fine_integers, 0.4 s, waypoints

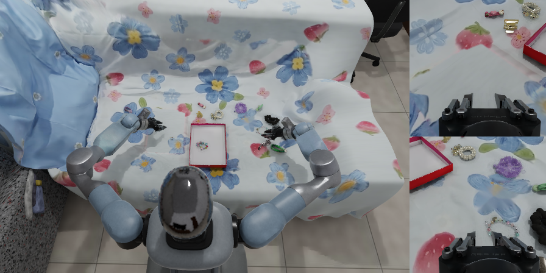R 623 -388 56, 40 48 -78, 77 -64 0, 29. L 679 220 49, 44 -43 -79, -72 -70 -2, 40. Camera -137 -48 1365, 49 1 -87, 1 -100 0
62252,-38808,5643,-24691,-11529,-8679,2887,67873,21955,4909,25448,-10868,8928,3987

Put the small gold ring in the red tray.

62259,-38808,5642,-24697,-11518,-8684,3050,59002,20180,4743,25308,-10830,8823,3954
